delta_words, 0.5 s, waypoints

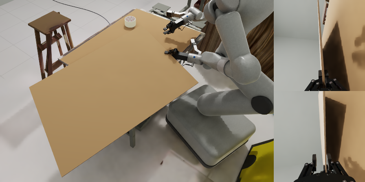R 187 792 1169, -82 16 -54, 11 99 12, 24. L 180 834 994, -93 5 36, 11 98 15, 5. Camera 913, 0 77 64, 100 0 0

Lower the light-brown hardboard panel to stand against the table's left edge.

R right 59 up 52 away 83 tipnear 3 cw 11 tipleft 2 open 1 L right 0 close 5
